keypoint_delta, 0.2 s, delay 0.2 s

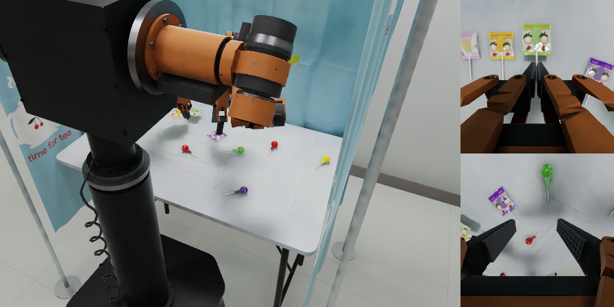R -39 788 1133, -12 99 -2, 24 1 -97, 66. L -166 849 1303, 17 92 35, 89 0 -45, 3. Camera 902, 1 63 78, 100 -1 0

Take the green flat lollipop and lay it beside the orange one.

R500503499499500502501498494 L501533503493500503501500499
